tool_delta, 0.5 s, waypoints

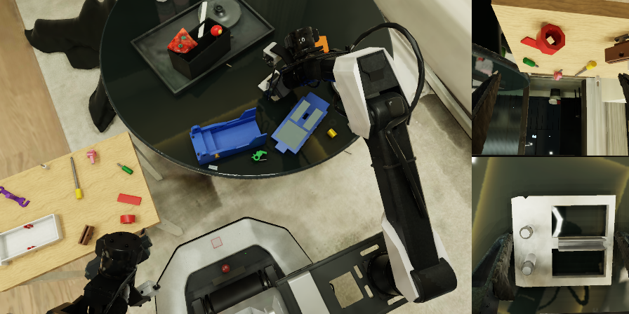R 123 730 497, -36 86 37, 70 -1 71, 81. L -251 654 39, -28 78 56, -87 5 -50, 98. Camera 742, 0 94 34, 100 0 0

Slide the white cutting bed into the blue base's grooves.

R510500483497499506487 L500500500500500500501
